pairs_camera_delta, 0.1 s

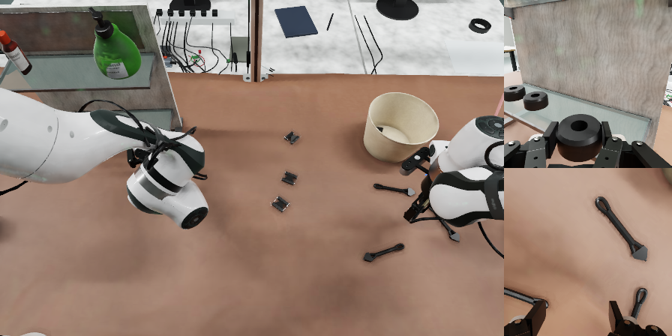R 449 116 866, 2 54 84, 78 -53 32, 72. L -313 -92 912, -53 -59 61, 84 -46 29, 52. Camera 887, 1 -53 -85

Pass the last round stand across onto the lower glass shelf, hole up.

R: position x=+41 y=+5 z=+4 rotation rx=+0.5 ry=+1.4 rz=+5.1 grip=-1 | L: position x=-33 y=-12 z=+12 rotation rx=-0.6 ry=-3.1 rz=-5.0 grip=-41
